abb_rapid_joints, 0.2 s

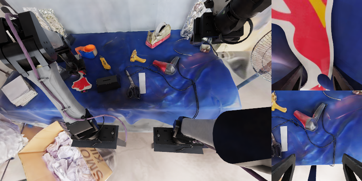R joints -12 75 90 -78 -6 -12, 279 -232 307, 46 1 -89, 1 -100 0, 69. L joints 27 122 80 -44 1 6, 361 371 13, 8 3 -100, 36 -93 0, 43. Camera -59 -25 552, 48 6 -87, 5 -100 -4
T_ROB_R: MoveAbsJ [-12.5,74.9,89.9,-78.3,-6.3,-11.5], vmax, fine, tool0;
T_ROB_R: g_MoveTo 68.6;
T_ROB_L: MoveAbsJ [26.7,121.6,80.2,-43.6,0.6,5.8], vmax, fine, tool0;
T_ROB_L: g_MoveTo 43.1;

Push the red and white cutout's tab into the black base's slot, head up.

T_ROB_R: MoveAbsJ [-9.5,78.3,90.6,-77.7,-11.9,-14.9], vmax, fine, tool0;
T_ROB_R: g_MoveTo 49.1;
T_ROB_L: MoveAbsJ [27.0,113.5,80.2,-50.1,1.0,6.1], vmax, fine, tool0;
T_ROB_L: g_MoveTo 38.2;
